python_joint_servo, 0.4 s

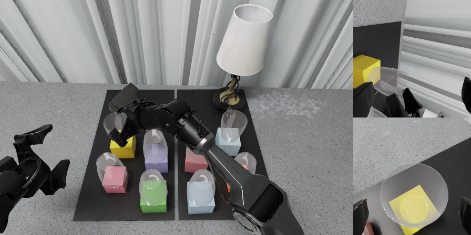R joints 44 127 -135 16 53 -15, 386 166 169, 36 67 -65, 88 -48 -1, 99. L joints 9 45 -48 -24 32 -78, 260 296 236, 94 -6 -34, 35 16 92, 99. Camera -22 4 699, 63 1 -77, 1 -100 0
right.servo_j([0.764, 2.212, -2.357, 0.272, 0.922, -0.266])
right.gripper.move(0.099)
left.servo_j([0.165, 0.778, -0.831, -0.421, 0.555, -1.353])
left.gripper.move(0.099)

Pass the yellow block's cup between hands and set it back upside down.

right.servo_j([0.782, 2.307, -2.423, 0.260, 0.879, -0.257])
left.gripper.move(0.100)
